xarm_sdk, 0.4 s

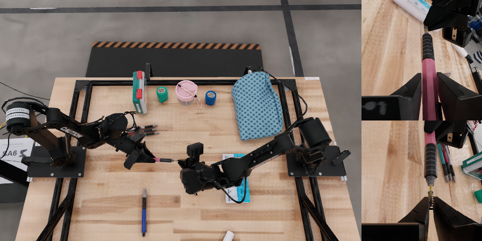R -25 15 92, 49 68 -55, 76 -3 64, 4. L -13 121 90, -37 -85 -38, -75 2 66, 13. Camera -305 5 1044, 43 1 -90, 0 -100 -1
right.set_servo_cartesian([-24.7, 15.4, 92.2, 130.5, -32.1, 119.7])
right.set_gripper_position(44)
left.set_servo_cartesian([-13.3, 120.8, 90.3, 120.0, -40.0, -43.8])
left.set_gripper_position(139)

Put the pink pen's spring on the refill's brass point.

right.set_servo_cartesian([-24.4, 20.0, 91.5, 130.3, -31.9, 119.8])
right.set_gripper_position(0)
left.set_servo_cartesian([-13.3, 120.8, 90.3, 120.1, -39.9, -43.8])
left.set_gripper_position(0)
